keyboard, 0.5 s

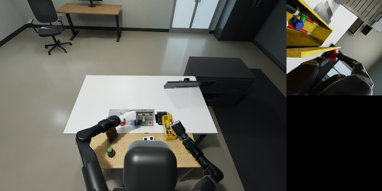R 261 1000 589, -20 38 90, -66 -74 16, 12, tips 5 102 174, 7 135 190, -8 97 125, -27 96 127, -46 98 126. L -69 969 635, 3 78 63, 100 1 -5, 13, tips 36 102 156, 39 141 164, 39 104 106, 57 107 99, 74 111 95. Camera 1144, 2 75 66, 100 -3 0

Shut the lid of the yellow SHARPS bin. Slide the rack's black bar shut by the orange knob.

R> a23 f19 s2 i2 l20 x9 L> a1 w1 x9
